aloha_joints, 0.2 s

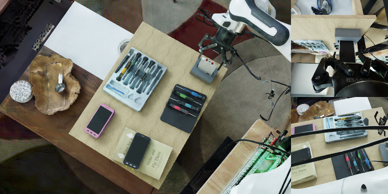R joints -80 74 50 -73 -17 89 -134, 449 -321 330, -13 76 -63, -99 -16 0, 88. Camera 331 192 1643, 16 -17 -97, -74 -68 0
[-1.401, 1.296, 0.879, -1.268, -0.300, 1.548, -2.341, 1.00]

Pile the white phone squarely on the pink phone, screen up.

[-1.402, 1.293, 0.879, -1.270, -0.299, 1.547, -2.340, 0.55]
